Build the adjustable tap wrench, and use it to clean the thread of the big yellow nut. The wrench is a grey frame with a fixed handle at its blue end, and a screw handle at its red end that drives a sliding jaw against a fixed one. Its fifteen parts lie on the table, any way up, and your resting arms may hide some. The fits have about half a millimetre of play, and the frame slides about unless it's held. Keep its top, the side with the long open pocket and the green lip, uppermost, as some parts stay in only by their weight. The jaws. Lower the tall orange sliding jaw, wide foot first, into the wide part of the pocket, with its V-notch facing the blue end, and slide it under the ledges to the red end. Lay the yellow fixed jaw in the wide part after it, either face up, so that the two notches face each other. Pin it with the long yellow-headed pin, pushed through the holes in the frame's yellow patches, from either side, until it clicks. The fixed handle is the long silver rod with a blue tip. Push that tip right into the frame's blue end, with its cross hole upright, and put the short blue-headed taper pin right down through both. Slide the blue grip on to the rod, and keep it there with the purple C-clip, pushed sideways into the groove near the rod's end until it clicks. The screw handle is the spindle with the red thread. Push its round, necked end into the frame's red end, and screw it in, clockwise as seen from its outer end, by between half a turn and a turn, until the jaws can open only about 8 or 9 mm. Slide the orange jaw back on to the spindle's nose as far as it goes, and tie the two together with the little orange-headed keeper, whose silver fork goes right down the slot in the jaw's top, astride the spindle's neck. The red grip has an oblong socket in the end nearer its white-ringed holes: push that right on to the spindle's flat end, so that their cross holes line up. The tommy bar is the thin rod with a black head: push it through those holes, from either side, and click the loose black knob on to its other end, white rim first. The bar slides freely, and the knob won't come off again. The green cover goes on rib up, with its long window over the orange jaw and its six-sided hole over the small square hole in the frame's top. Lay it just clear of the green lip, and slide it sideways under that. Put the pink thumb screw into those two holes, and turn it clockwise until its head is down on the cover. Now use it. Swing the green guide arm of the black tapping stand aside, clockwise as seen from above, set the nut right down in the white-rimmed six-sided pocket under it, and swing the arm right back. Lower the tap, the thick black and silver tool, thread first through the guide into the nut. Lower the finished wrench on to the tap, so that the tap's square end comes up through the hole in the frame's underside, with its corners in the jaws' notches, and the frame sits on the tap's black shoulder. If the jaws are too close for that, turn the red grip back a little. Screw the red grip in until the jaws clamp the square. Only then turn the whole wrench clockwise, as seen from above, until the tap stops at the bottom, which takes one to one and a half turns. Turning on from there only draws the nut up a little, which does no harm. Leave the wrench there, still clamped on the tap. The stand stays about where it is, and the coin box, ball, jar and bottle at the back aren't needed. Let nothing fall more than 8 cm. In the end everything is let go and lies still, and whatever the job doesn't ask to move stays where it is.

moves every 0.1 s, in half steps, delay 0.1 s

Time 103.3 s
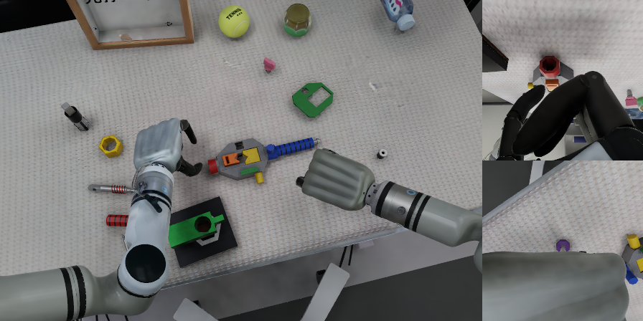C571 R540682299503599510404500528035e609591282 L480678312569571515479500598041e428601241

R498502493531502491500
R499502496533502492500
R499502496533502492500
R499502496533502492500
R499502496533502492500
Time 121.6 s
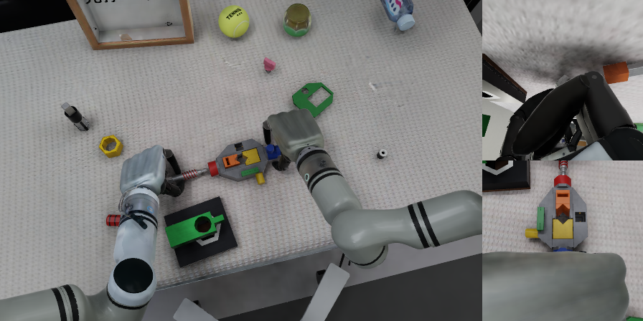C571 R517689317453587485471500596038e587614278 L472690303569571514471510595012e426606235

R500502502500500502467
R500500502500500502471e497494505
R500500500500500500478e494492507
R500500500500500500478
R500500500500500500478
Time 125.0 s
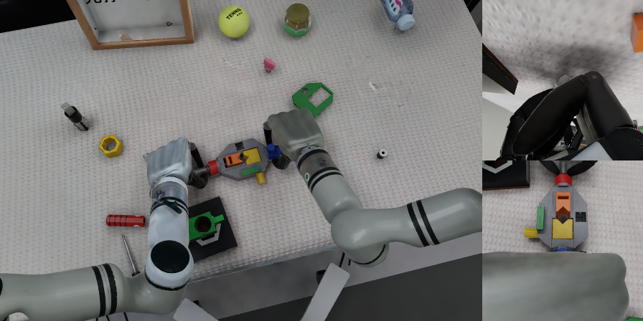C571 R517689317453587486471500596027e587613279 L483690306569572512470513595012e434608242

L506500499
L504500499
L504500499
L504500499
L504500499
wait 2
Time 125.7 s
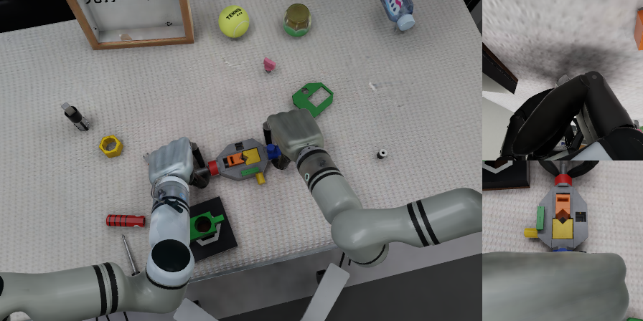C571 R517689317453587485470500596027e587613279 L484690306569572511471514595012e435608242

L502500500512500503492
L504500501525500508492
L504500499531500510492
L504500499529502509492
L504500499529502509492
L504500499531502510492
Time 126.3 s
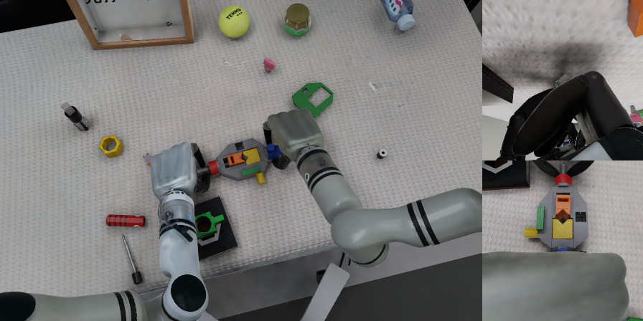C571 R517689317453587485471500596027e587613279 L484690307564572527470491595012e439616237

L504500499517502506492
L503500497e509502504
hold
hold
hold
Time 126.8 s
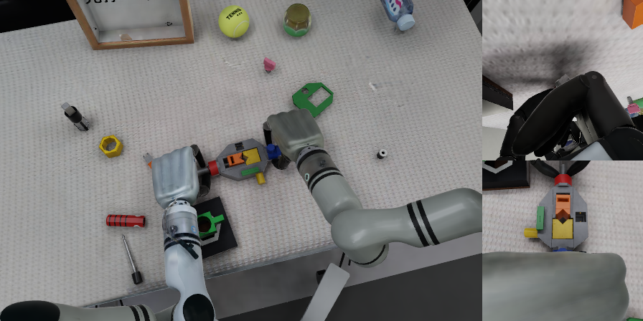C571 R517689317453587485471500596027e587613279 L484690307562571534471480594012e442620235

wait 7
L502500500500500500514
L502500500500500500509
hold
hold
hold
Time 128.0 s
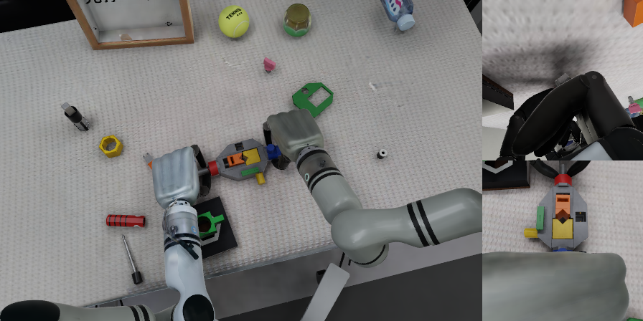C571 R517689317453587485470500596027e587613279 L484690306562571534471480594013e442620235

hold
L498496500500500500524
L496492499500500500524
L490494500487498501512
L484496500472496504500
L479496503468496503500
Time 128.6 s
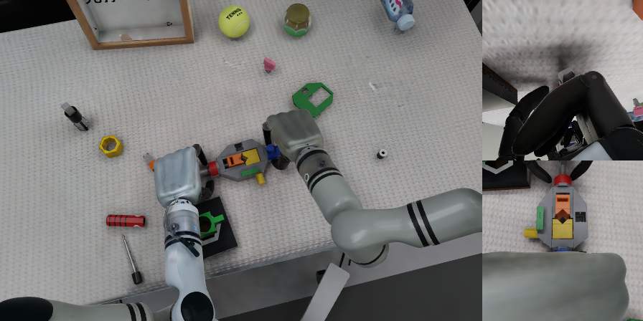C571 R517689317453587485470500595027e587613279 L485690305562574528473487595031e441617237

L476496504468496503500
L472496505468496505500e486444542
R503500503 L474494506468496505500e491440543
L474494506468498505500
L476496506468498503500
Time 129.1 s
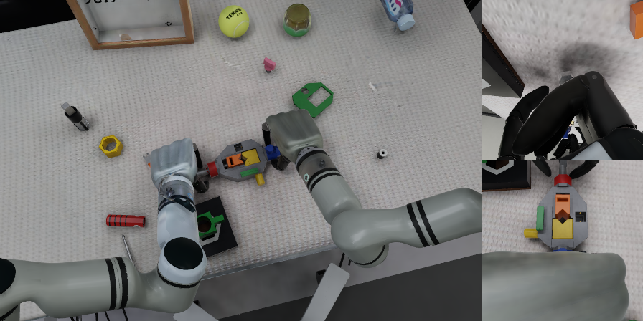C571 R517689317453587485470500595027e587613279 L482690304559581503474516595031e437605246

L476496506468498505500
L476496506468498505500
L484496506481496502490
L488500507496494499490
L489504502500496500483
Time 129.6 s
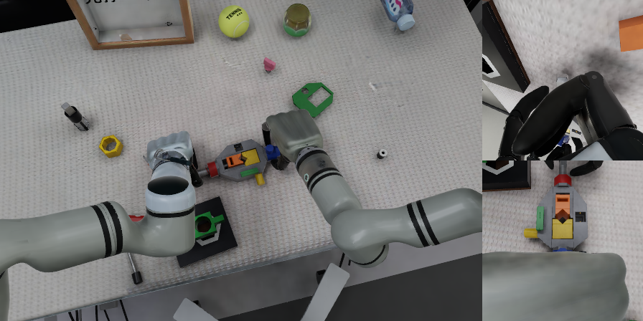C571 R517689317453587485470500595027e587613279 L480690305557580483475537589030e439594253

L488506499500496502486
L488504499500496502485
L487502501500496502489
L487500501500498502492
L487500501500498502492
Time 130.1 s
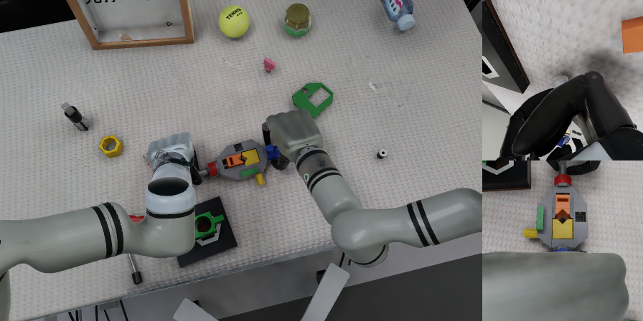C571 R517689317453587485470500595027e587613279 L481690305558580483475537589012e439595253

L487500501500496502492
L489500502515496508492
L493500504528498511492
L496500501532502512492
L498500501534500512492
L498500501534500512492
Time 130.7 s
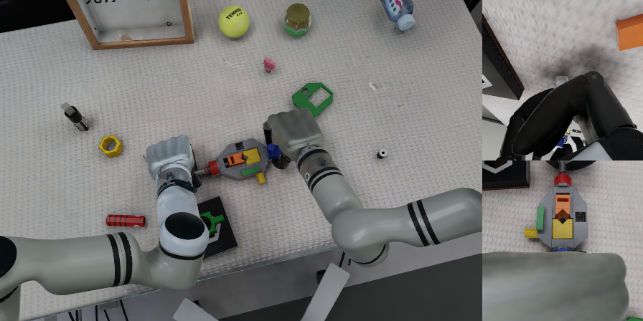C571 R517689317453587485471500596027e587613279 L480690305553585499472518594012e440601250

L500500500532502512492
L498500500532500512492
L500500500534500510492
L500500500521500507492
L498500500505500503492
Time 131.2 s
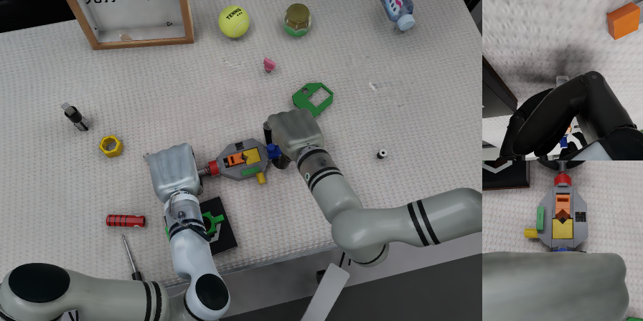C571 R517689317453587485471500596027e587613279 L480690305545586524471489595012e446613245

hold
hold
L500500500500500500514
L500500500500500500509
hold
hold
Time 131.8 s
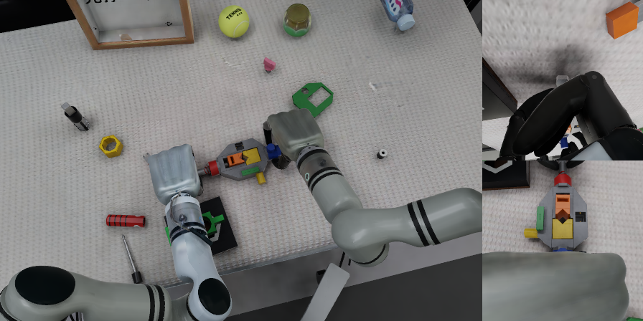C571 R517689317453587485470500596027e587613279 L479690305545586525471487595013e446614244

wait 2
L500498500500500500511
L498496500500500500511
L501496502486506497507
L503498503471510493500
L504494507468510488500
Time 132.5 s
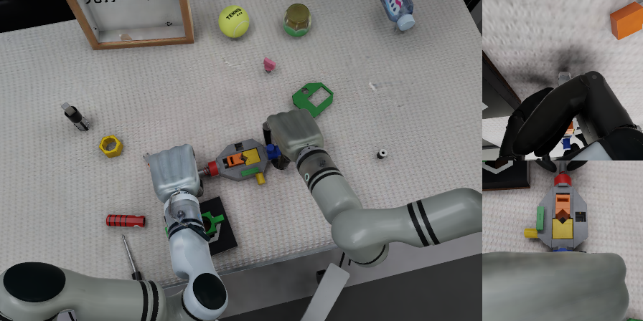C571 R517689317453587485470500595027e587613279 L480691304547587517474495596018e444611246

L504494507468510488500
L506496508468510488500
L508494508468510486500
L506494508469510484500
L506494510471510485500
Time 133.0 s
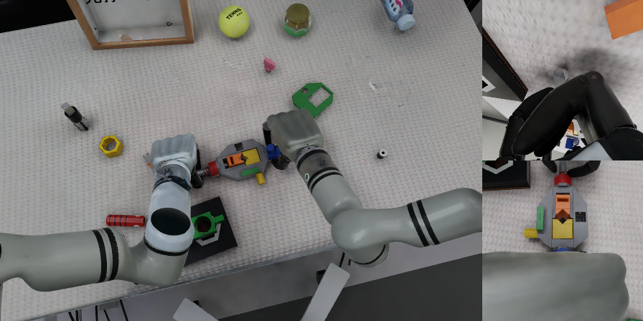C571 R517689317453587485470500595027e587613279 L481691305555582485485527595018e437596251

L507496506484504490491
L505498503497500495491
L502502499498500500484
L500502498498500500486e505494505
L500502500500500500491
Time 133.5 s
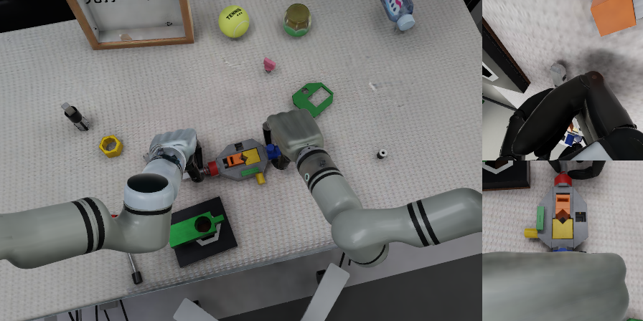C571 R517689317453587485470500595027e587613279 L482690306559577475490537592013e437589253

L500502500500500500491
L500500500500500500491
L502500500515500506491
L504502501531500510491
L502502500536502511491
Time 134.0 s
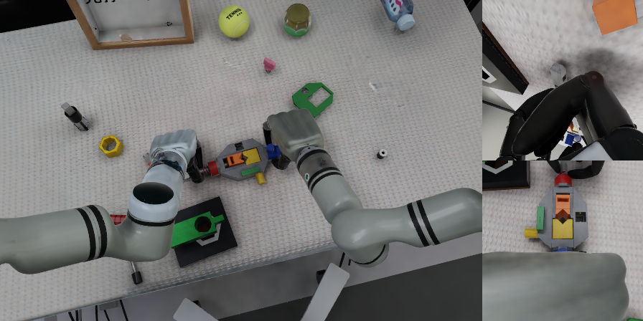C571 R517689317453587485471500596027e587613279 L482690306558579482489530595013e437592252

L502502499534502510491
L502500499534500512491
L504500499536500513491
L504502499536500511491
L505502497534500510491
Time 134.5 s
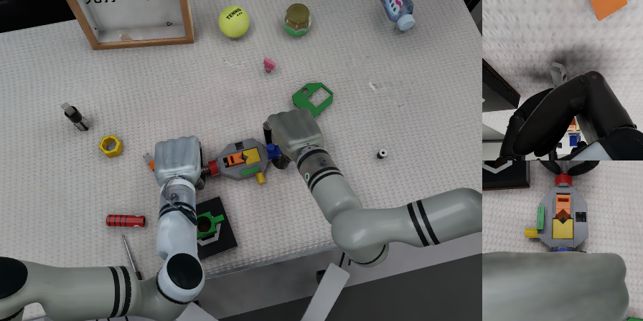C571 R517689317453587486471500596027e587613279 L482690307549587509487497599013e439608245

L503502497534502510491
L503502497534502510491
L505502497519500507491
L505502497
L505502497
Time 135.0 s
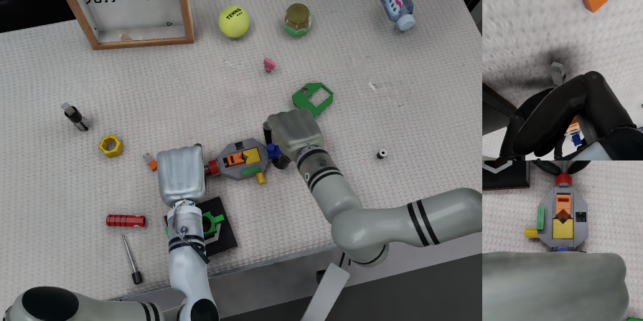C571 R517689317453587485471500596027e587613279 L482690307543585531488472595013e446619239

L505502497
L505502497
L504502499
L504502499
L502502499
hold
L502502499
hold
hold
hold
L502502499500502500514
L502502499500502500509
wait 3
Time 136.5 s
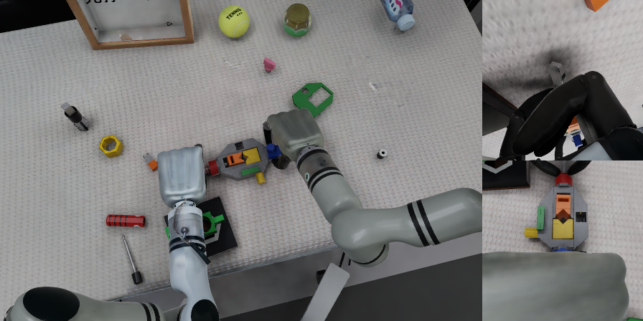C571 R517689317453587485470500596027e587613279 L482690307543585531488472595014e446619239

hold
L500498500500500500511
L500496500500500500511
L500496500488500497507
L498496501475500494500
L497496503469500490500
L497494503470498489500
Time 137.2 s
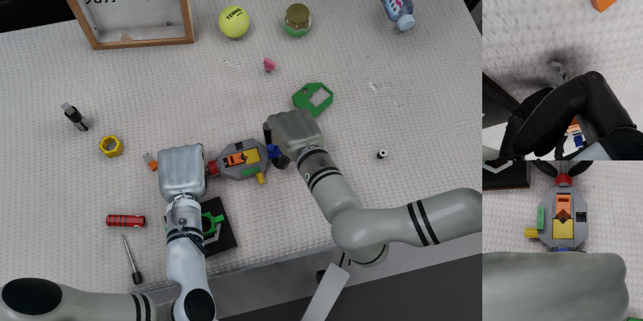C571 R517689317453587485470500596027e587613279 L482690306545587520488484598019e442614242

L497494503471498491500
L497494505471498491500
L497494505471498491500
L495494505471498491500
L494494507471498491500
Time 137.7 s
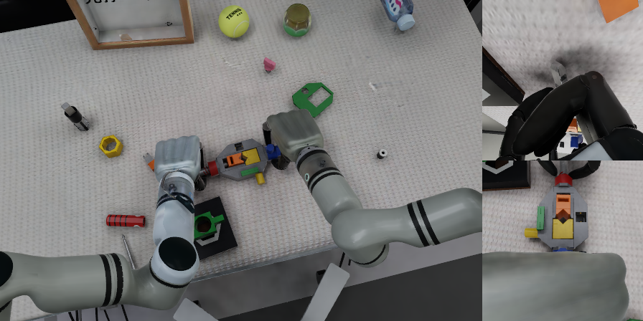C571 R517689317453587485470500595027e587613279 L482690305553585495488513598020e437602248

L494494507471498491500
L496494507483498494490
L496496507497496497490
L494498507502498500483
L495498505502498500486
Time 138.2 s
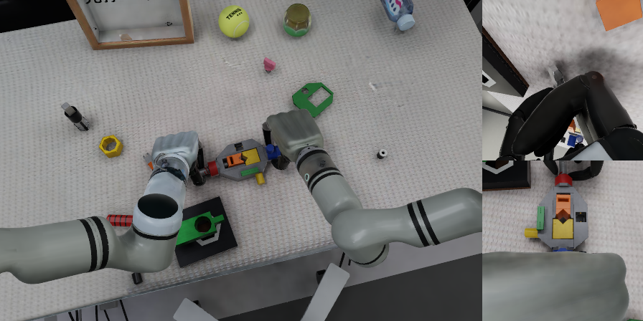C571 R517689317453587485470500595027e587613279 L483690306557580482490529595015e436593251

L497498505501498502491
L497498505501498502491
L495498505500498500491
L497498503515498506491
L499498504529498509491
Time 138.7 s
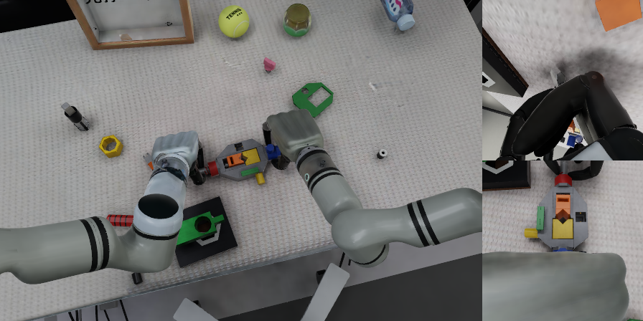C571 R517689317453587485470500595027e587613279 L483690306557580484489527596013e436595251

L499498504534500512491
L497498503534500512491
L498498501534500510491
L498498501534500510491
L498498501534500512491
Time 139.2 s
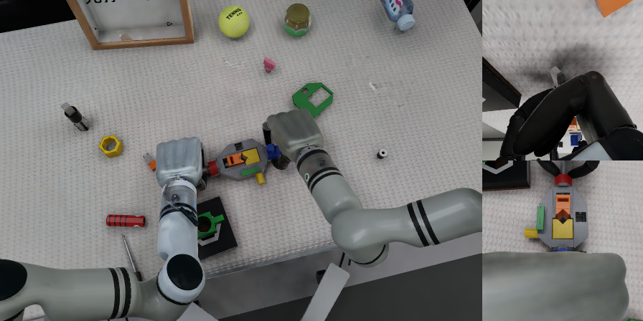C571 R517689317453587485470500595027e587613279 L483690306550586508488498599013e439608245

L498498501536498513491
L498498501521498507491
L498498501505500503491e512504503
L498498501e504494509
L496498501
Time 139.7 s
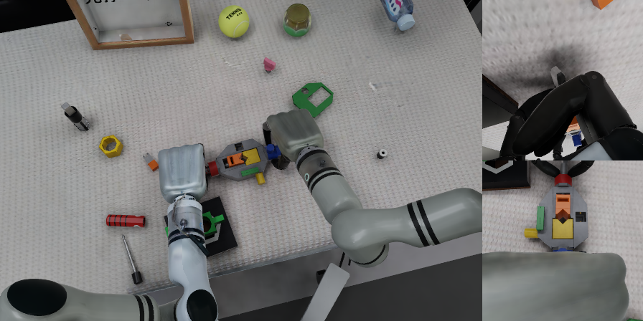C571 R517689317453587485470500595027e587613279 L483690306545586524488480597013e444616241

L496498501
L496498501
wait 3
L498500501502500500514
L498500501502500500508
hold
hold
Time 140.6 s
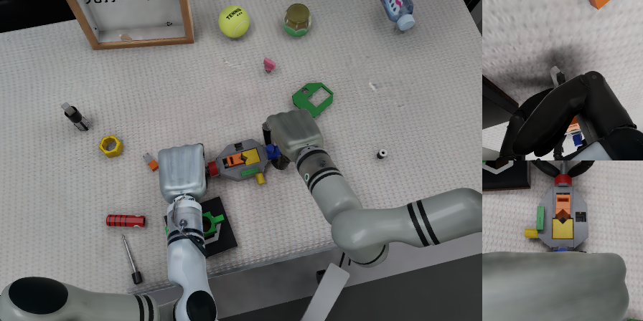C571 R517689317453587485470500595027e587613279 L483690306545586524489479597013e444616242

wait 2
L498498500500498500511
L498496500500498500511
L496498499487496495507
L497500497473496491500
L494496501470494489500
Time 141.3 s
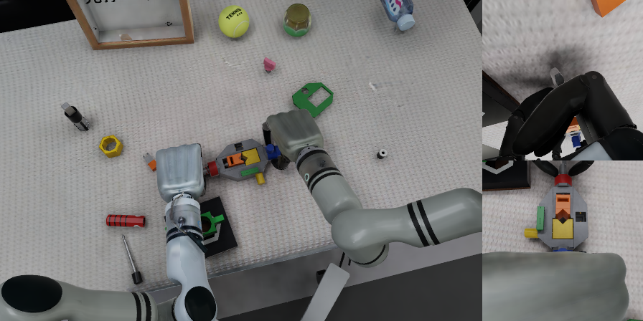C571 R517689317453587485470500595027e587613279 L482690306545587520486485598019e443614242

L496496499470494489500
L496496499469494490500
L498496500469494490500
L498496500470494489500
L498496500470494489500
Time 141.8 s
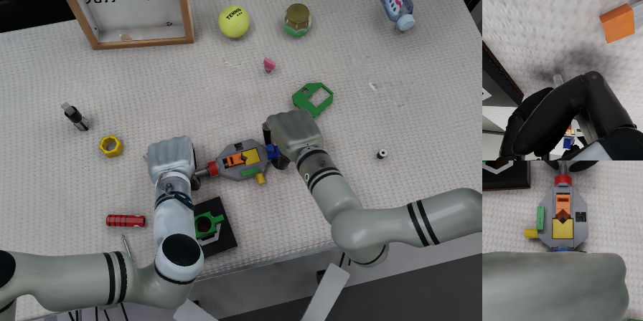C571 R517689317453587485470500595027e587613279 L479690305552586498479514597019e438602248

L496496501469492490500
L498494501469492490500
L500494500469494490500
L500494500469494490500
L506498501483494494486
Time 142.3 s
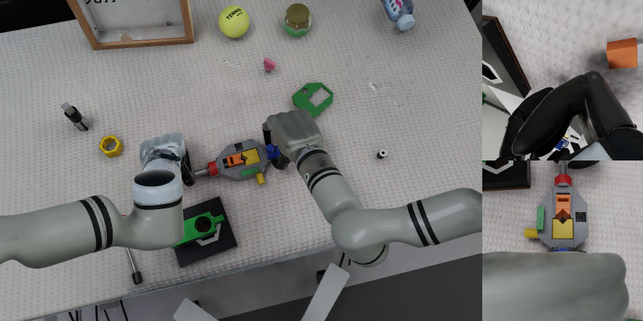C571 R517689317453587485470500595027e587613279 L476690304557579477476543587019e438592253

L510500502497496495486
L511502497500502498486
L507502498500502500492
L506500499
L506500499
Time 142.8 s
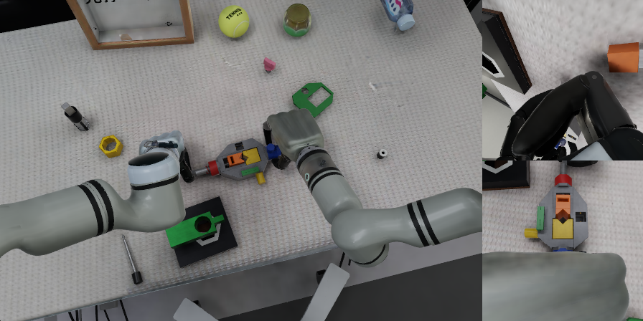C571 R517689317453587485470500596027e587613279 L477690304559577475474547584008e439590255

L504500499
L506500499516502504496
L508500502531502508496
L504502499534504510496
L504502499534504510496
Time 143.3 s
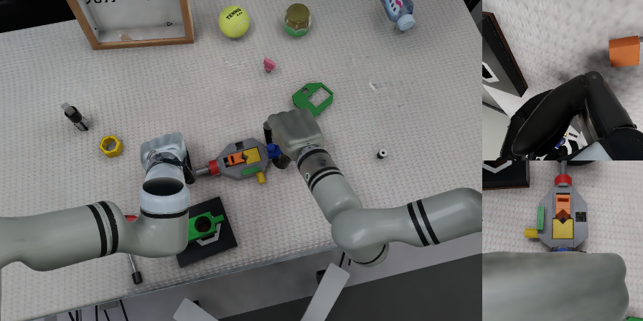C571 R517689317453587486471500596027e587613279 L477690305557581487472534590008e439594253

L504502499534504512496
L505502497534502512496
L503502497536502511496
L503502497536502511496
L502500499534500510496
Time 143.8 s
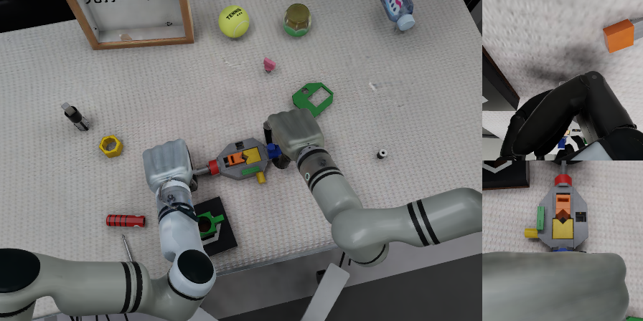C571 R517689317453587486471500596027e587613279 L477690305548586514471500596007e442607248

L502500499534500510497
L502502499521502507497
L503502497505502503497
L502502499e507496506
L502502499
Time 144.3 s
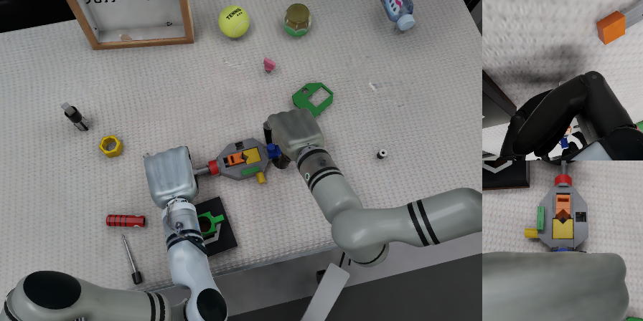C571 R517689317453587485471500596027e587613279 L477690305543585531472480594007e447616243

hold
L502502499
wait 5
L502502499500500500514
L502502499500500500506
hold
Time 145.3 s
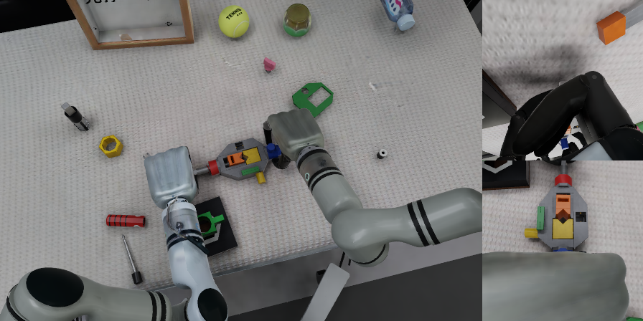C571 R517689317453587485471500596027e587613279 L477690305543585531472480594008e448615244

hold
hold
L500496498500500500521
L499492498500500500521
R503498503 L495490503486502497511
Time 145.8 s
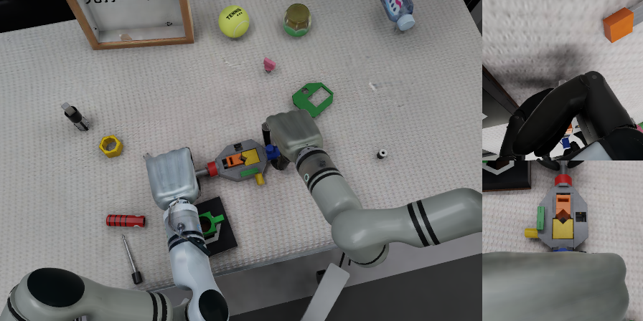C571 R517689316453587485470500595027e587613279 L479690304544585529473481594017e447614244

R505500505 L490492508475504494500
R505500505 L491488512473506491500
R505500505 L489490510473506491500
R505500505 L491490510471506491500
R505500505 L491492512472506489500
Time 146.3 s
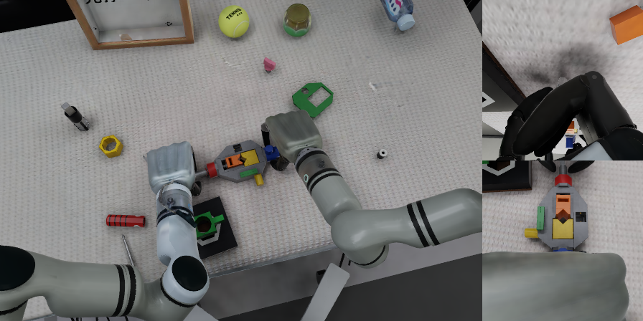C571 R516689316453587484470500595027e587613279 L479691304551586505479507598022e440603249

R505500505 L493490513474506488500
R503500503 L491492512474506489500
L493492513472506489500
L492490515472506487500
L495494513485500492487
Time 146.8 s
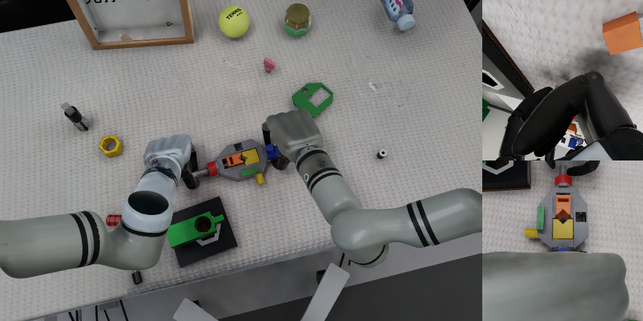C571 R517689317453587485470500595027e587613279 L480690304559577477490536593022e436588253

L494498509498496500487
L494502501501498502483
L491500502501500502487
L491500504502500500491
L493500504502498500491
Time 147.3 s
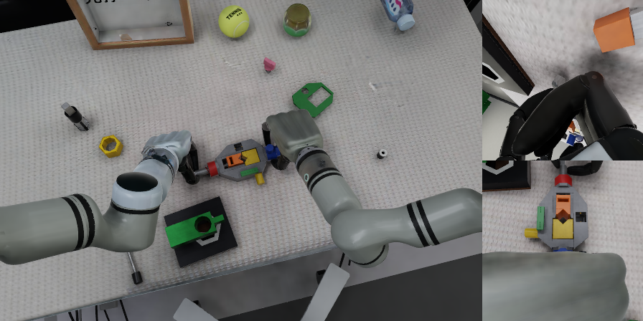C571 R517689317453587485470500595027e587613279 L480690305561575474491539592013e436585254

L491500504500498502491
L493500504515498506491
L495500505531498510491
L498500501536500513491
L500500502536500513491
